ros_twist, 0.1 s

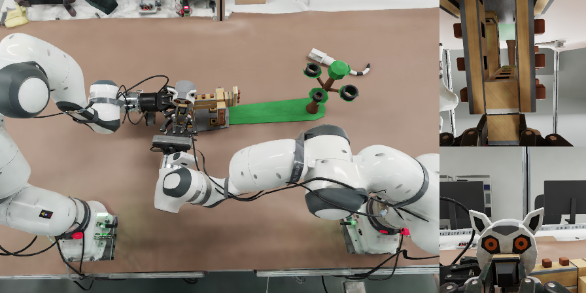R 350 154 199, 99 -10 -2, -10 -99 0, 30. L 424 146 156, 7 -100 -2, 100 7 0, 32. Camera -94 18 1032, 35 1 -94, -1 -100 -1

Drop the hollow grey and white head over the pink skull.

right_twist: {linear: {x: 0.017, y: -0.004, z: 0.002}, angular: {x: 0.00, y: 0.00, z: -0.05}}
right_gripper: {position: 0.000}
left_twist: {linear: {x: -0.027, y: -0.004, z: -0.002}, angular: {x: 0.01, y: -0.02, z: -0.08}}
left_gripper: {position: 0.000}
